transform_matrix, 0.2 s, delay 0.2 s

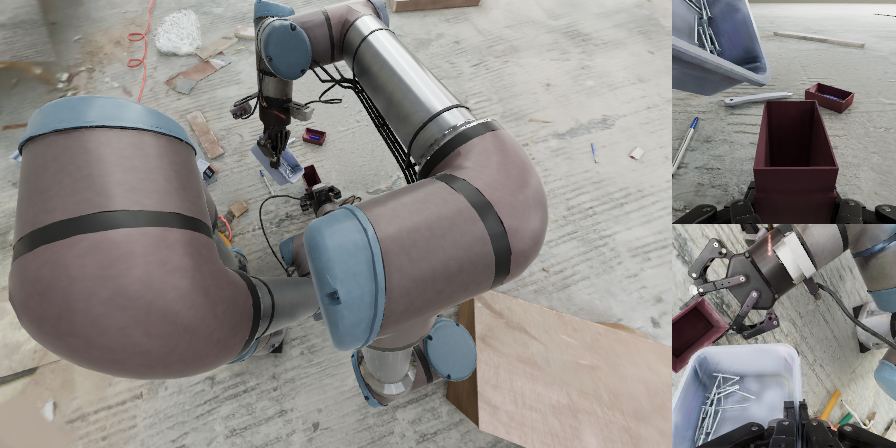R 439 196 242, -47 19 -86, -83 25 50, 5. L 460 104 60, 76 35 -54, 41 -91 0, 54. Camera 79 -3 754, 34 4 -94, 5 -100 -2
right matrix: -0.314 -0.826 -0.468 0.439 -0.949 0.255 0.188 0.196 -0.036 0.503 -0.864 0.242; gripper: 0.005
left matrix: 0.494 0.415 0.764 0.460 0.223 -0.910 0.350 0.104 0.841 -0.003 -0.542 0.060; gripper: 0.054

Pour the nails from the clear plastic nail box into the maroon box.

right matrix: -0.314 -0.825 -0.470 0.439 -0.947 0.234 0.221 0.191 -0.072 0.514 -0.854 0.243; gripper: 0.000
left matrix: 0.494 0.415 0.764 0.460 0.223 -0.910 0.350 0.104 0.840 -0.002 -0.542 0.060; gripper: 0.014
